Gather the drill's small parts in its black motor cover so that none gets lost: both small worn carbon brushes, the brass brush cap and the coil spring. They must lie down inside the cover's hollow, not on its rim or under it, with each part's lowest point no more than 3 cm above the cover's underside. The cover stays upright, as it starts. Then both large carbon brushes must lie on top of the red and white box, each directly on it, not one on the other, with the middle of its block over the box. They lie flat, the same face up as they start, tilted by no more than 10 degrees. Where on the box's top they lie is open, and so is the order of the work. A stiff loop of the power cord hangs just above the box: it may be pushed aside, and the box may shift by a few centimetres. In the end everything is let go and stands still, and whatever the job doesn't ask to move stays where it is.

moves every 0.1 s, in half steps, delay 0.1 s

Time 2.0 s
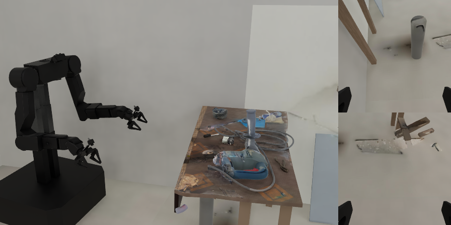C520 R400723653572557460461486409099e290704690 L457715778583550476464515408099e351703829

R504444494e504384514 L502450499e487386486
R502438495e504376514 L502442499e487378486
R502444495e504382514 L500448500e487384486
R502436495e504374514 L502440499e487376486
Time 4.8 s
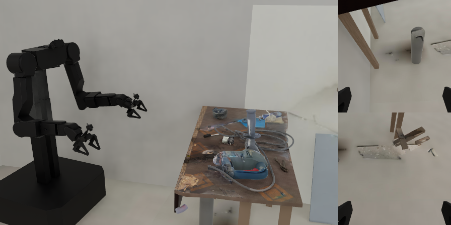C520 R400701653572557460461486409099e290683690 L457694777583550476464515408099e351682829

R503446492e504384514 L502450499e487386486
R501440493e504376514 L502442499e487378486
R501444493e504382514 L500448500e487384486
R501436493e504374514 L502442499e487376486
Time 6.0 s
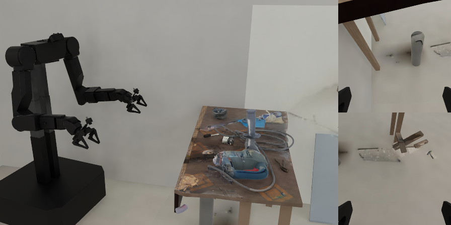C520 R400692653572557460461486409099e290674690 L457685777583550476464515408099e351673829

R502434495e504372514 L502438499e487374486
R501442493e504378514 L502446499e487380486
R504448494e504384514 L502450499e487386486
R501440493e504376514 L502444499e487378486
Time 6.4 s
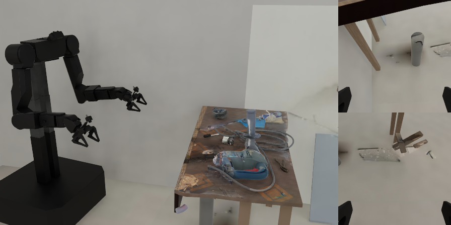C520 R400689653572557460461486409099e290671690 L457682777583550476464515408099e351670829

R500446494e504382514 L500448500e487384486
R501436493e504374514 L502442499e487376486
R501444493e504380514 L500448500e487382486
R501434493e504372514 L502440499e487374486
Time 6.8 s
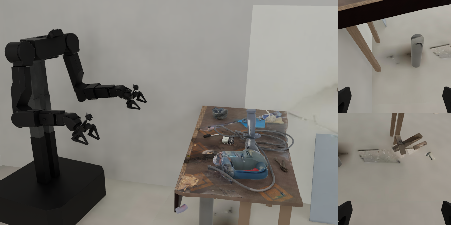C520 R400686653572557460461486409099e290668690 L457679777583550476464515408099e351667829

R501442493e504378514 L502446499e487380486
R503448492e504384514 L502450499e487386486
R501440493e504376514 L502442499e487378486
R500446494e504382514 L500448500e487384486
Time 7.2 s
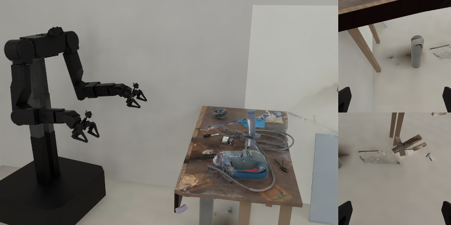C520 R400683653572556460461486409099e290665690 L457676777583550476464515408099e351664829

R501436493e504374514 L502442499e487376486
R501444493e504380514 L502448499e487382486
R501450493e504386514 L502454499e487388486
R501456493e504392514 L502460499e487394486
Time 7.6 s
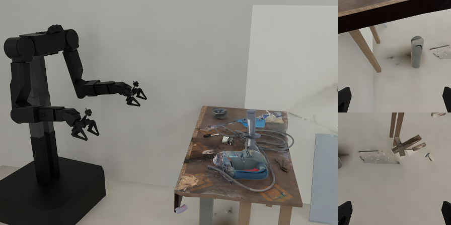C520 R400680653572557460461486409099e290662690 L458673777583550476464515408099e351661829

R500462494e504398514 L500466500e487400486
R500466496e504404514 L499470503e488406488
R499466498e503410512 L498472501e488412488
R499466498e503416512 L498472501e488418488
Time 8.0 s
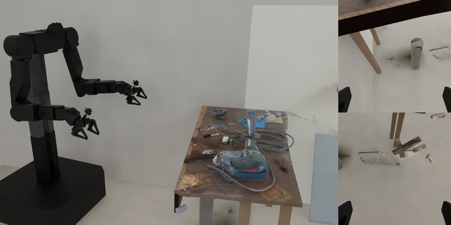C520 R400679653573556461461486409099e290659690 L458671777583549475464515408099e351658829

R500466500e503422512 L497472499e488424488
R499468498e503428512 L497470499e489428489
R499468498e502432510 L498468501e492434492
R500466500e502438510 L499470503e493438494
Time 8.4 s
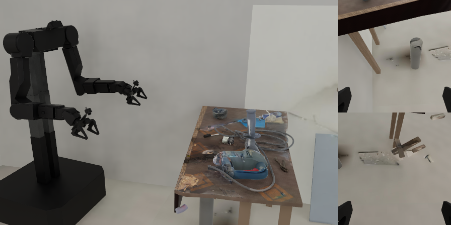C520 R400679652573556460462485409099e290656690 L458672776583550475464514408099e351655828

R501466502e502444510 L499470503e493444494
R502468504e504450509 L497470503e494450496
R502468504e502456506 L497470503e495456498
R501468502e502460504 L497470503e496460500
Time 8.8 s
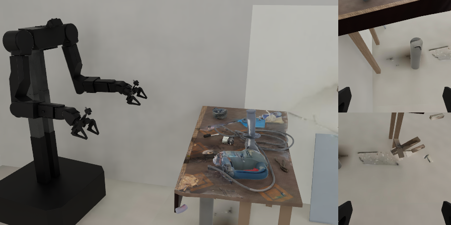C520 R400678652572556460461485409099e290653691 L458671776583550475464514408099e351653827

R501470502e501466502 L499472503e497466499
R501476502e501472502 L500476500e500472500
R501482502e501478502 L500480500e500478500
R503486501 L499486498
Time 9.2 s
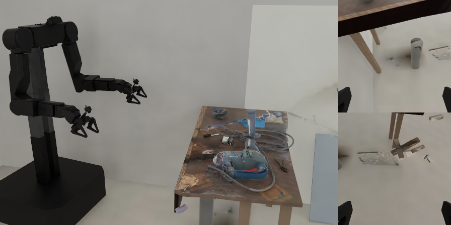C520 R400676652572557460461485409099e290650691 L458669777583550475464515408099e350650827

R503492501 L501490497
R503494501 L501492497
R503496501 L501494497
R503494503 L501494497
R503496503 L501494497
R503496501 L501494497
R503496501 L502494499
L502494499
L500494500
L500494500
L502496499
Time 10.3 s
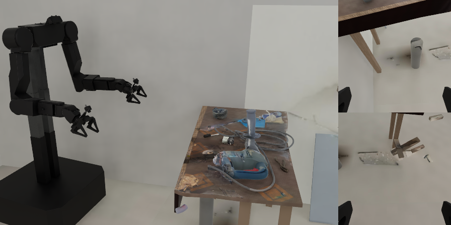C520 R400675652572557460461485409099e290649691 L458668777583550475464515408099e350649827

L500498500
hold
R484498509502498504500 L483500507500500504496
R468498518505494507500 L466502512501500508495
R441496529506490510487 L437504520501500513488
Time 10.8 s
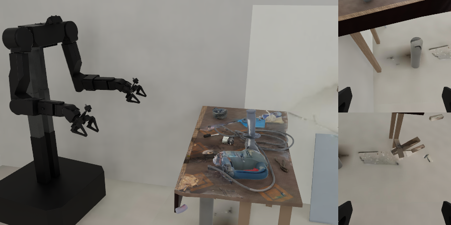C520 R399674653572558462463486408099e288649691 L456668777582552476464514408096e348649828

R419502534507488517487 L420504527499500518491
R398496532507486521482 L404500536500500520484
R392488532507484521489 L398496541501500519488
R390484538507484521483 L392496541500500520482
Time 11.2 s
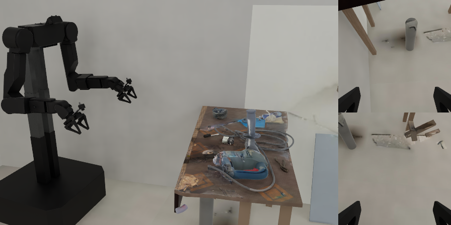C520 R384676664567570475474491404077e276648692 L438671782573564476462509408076e336649833

R390486542509484522488 L392496543500498522489
R399486538508484518485 L402494541501500519485
R407488532505484517491 L411492535501500517491
R423492524504488516490 L429494532502500514489
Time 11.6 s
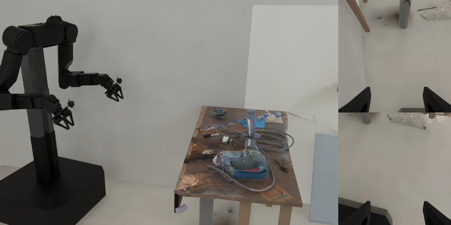C520 R366674673560579488485496401058e260644692 L419673789563574476461504408056e321647840

R438492517503490512495 L443494524500500511494
R453494511502492510494 L461494521501500508494
R459496506499494509500 L468496518500500506500
R468496502500496506500 L478498516502498504500
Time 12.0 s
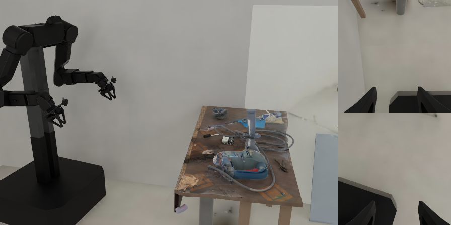C520 R355674679553585496492500400047e251639691 L406673793555580476460500408044e312644844

R471498503500496506500 L479500513500500504500
R479500496498498505500 L489498509
R486500493 L495498509
R488500492 L500496506
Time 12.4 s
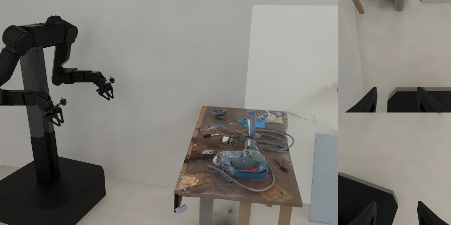C520 R351673681551586498494501400045e248637691 L402673794553581476461499408042e308642845

R488500492 L500498506
R490500491 L500498506
R493500494 L500498506
R497500497 L500500506
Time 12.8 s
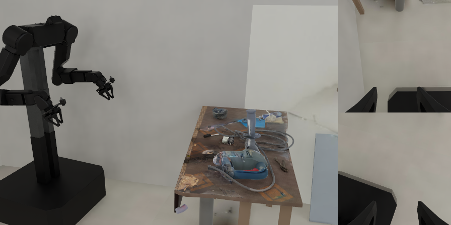C520 R350673680551586497494500400045e247637690 L402673795554581476461499408042e308642845

hold
hold
B505500501
B510499501
B515499501
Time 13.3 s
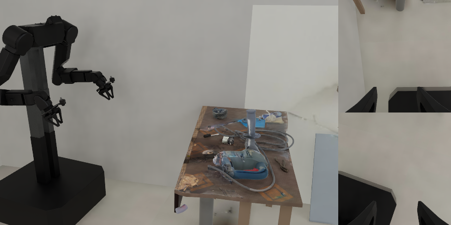C520 R350673680550586497494500400045e247636690 L402673795553581476461499408042e308642846

B518498501
B520498501
B520497501
B520497501
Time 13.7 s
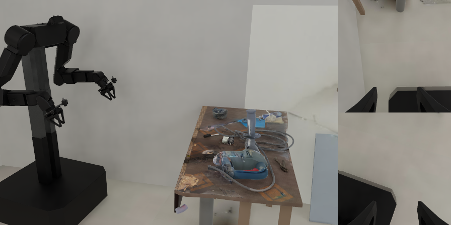C520 R354673678550586497495500400045e251636688 L406673794553581476461499408042e312642844

B520497502
B520497502
B520497502
B520497501
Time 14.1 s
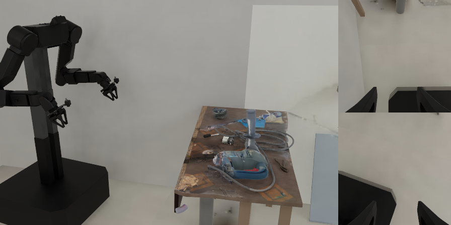C520 R358673676550586498495500400045e256636686 L410673792553581477461499408042e316642842

B520497501
B520497501
B521497502
B521497502
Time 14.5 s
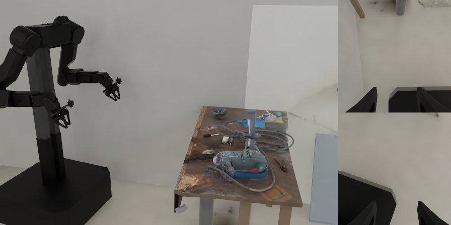C520 R363673674550586498495500400045e260636683 L414673789554581477461499408042e321642839

B521497502
B520497501
B520497501
B520497501
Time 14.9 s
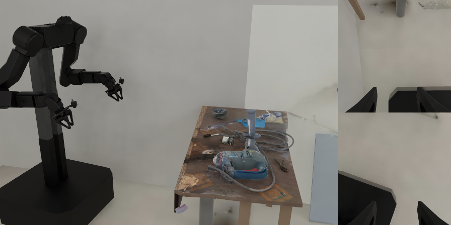C520 R367673672550586498495500400045e265636681 L418673788554581477461499408042e324642837

B520497502
B520497501
B520497501
B520497501
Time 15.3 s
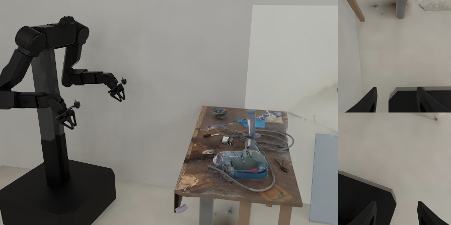C520 R372673669550586498496500400045e270636678 L423673785554581477462499408042e329642835

B520497502
B520497502
B520497502
B520497501
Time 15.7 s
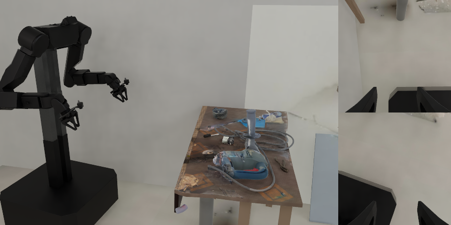C520 R377673667550586498496500400045e274636676 L428673783554581477462499408042e333642832

B520497501
B520497501
B520497502
B520497502
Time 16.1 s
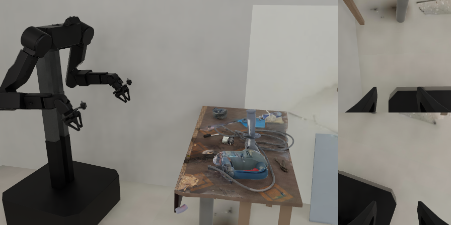C520 R382673665550586498496500400045e279636673 L432673781554581477462499408042e338642830

B520497502
B520497501
B521497501
B521497501
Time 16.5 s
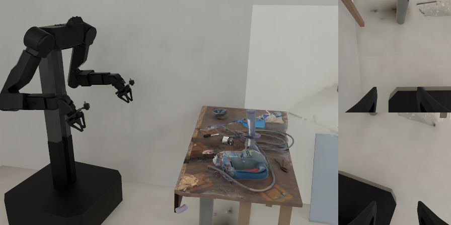C520 R386673663550586498496500400045e284636671 L436673779554581477462499407042e342642828

B521497501
B520497502
B520497502
B520497501
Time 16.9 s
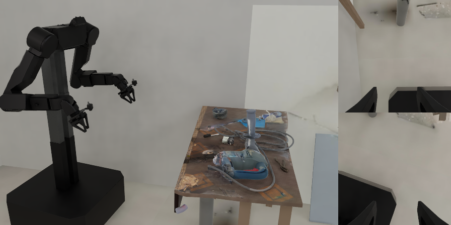C520 R391673661550586498496500400045e288636668 L441673777554581477462499407042e346642825

B520497501
B520497501
B520497502
B520497502
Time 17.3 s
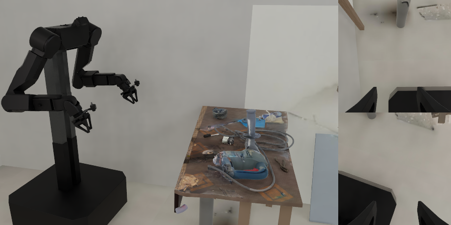C520 R396673658550586498497500400045e293636666 L445673775554581478463499407042e351642823

B520497502
B520497501
B520497501
B520497501
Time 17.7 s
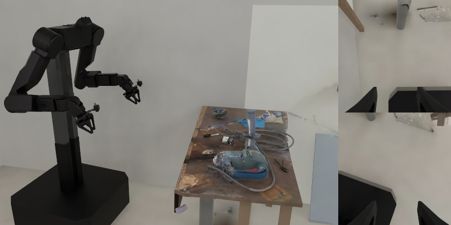C520 R400673656550586499497500400045e298636664 L450673773554581478463499407042e355642821

B520497501
B520497502
B520497502
B520497501
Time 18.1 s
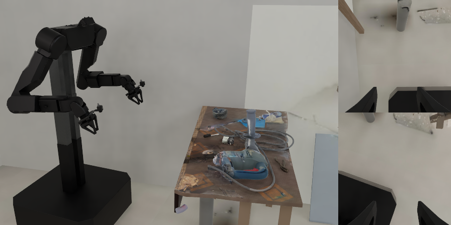C520 R405673654550586499497500400045e302636661 L454673771554581478463499407042e359642819

B520497501
B520497501
B521497502
B521497502
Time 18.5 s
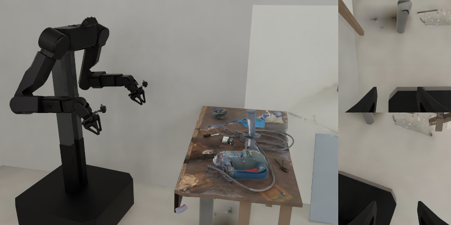C520 R410673652550586499497500400045e307636659 L459673769554581478463499407042e364642816

B521497502
B520497502
B520497501
B520497501
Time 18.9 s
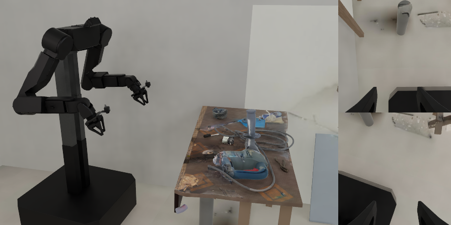C520 R415673650550586499498500400045e312636657 L463673767554581478464499407042e368642814

B520497501
B520497501
B520497501
B520497502
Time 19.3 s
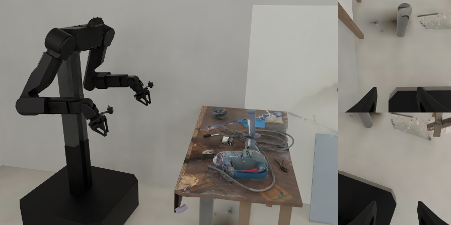C520 R419673648550586499498500400045e317636654 L468673765554581478464499407042e372642812

B520497502
B520497502
B520497501
B520497501
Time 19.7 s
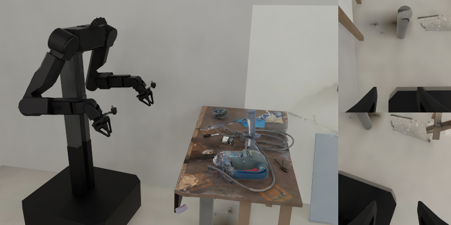C520 R424673646550586499498500400045e321636652 L472673763554581478464499407042e377642810

B520497501
B520497501
B520497502
B520497502
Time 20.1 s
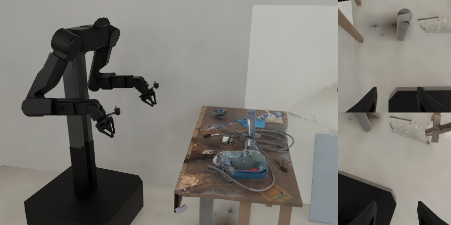C520 R429673644550586499498500400045e326636650 L476673761554581478464499407042e381642808

B520497502
B520497501
B520497501
B520497501
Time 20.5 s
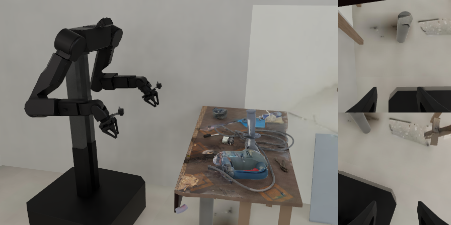C520 R433673642550586499499500400045e330636648 L480673759554581479464499407042e385642806

B520497502
B520497502
B520497501
B520497501
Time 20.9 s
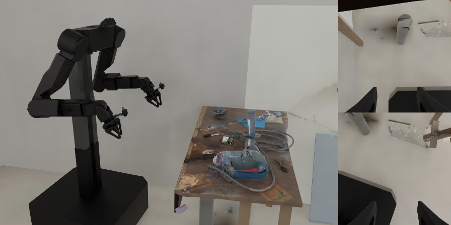C520 R438673640550586500499500400045e335636645 L485673757554581479465499406042e390642803

B520497501
B520497502
B521497502
B521497502
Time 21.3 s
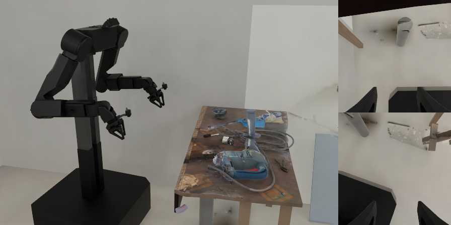C520 R443673638550586500499500400045e340636643 L490673755554581479465499406042e394642801

B521497501
B520497501
B520497501
B520497502
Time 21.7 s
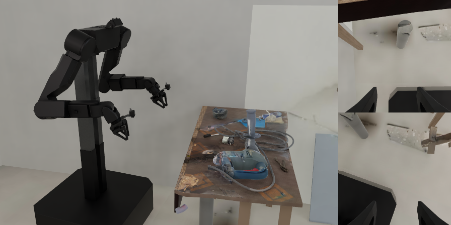C520 R448673635550586500499500400045e345636640 L494673753554581479465499406042e399642799

B520497502
B520497502
B520497502
B520497501
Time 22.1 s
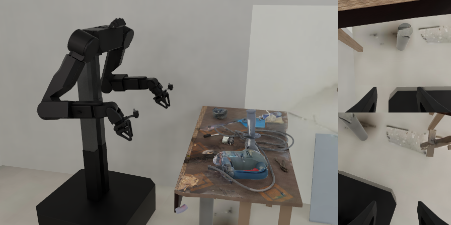C520 R453673633550586500500500400045e350636638 L499673751555581479465499406042e403642797

B520497501
B520497501
B520497501
B520497502
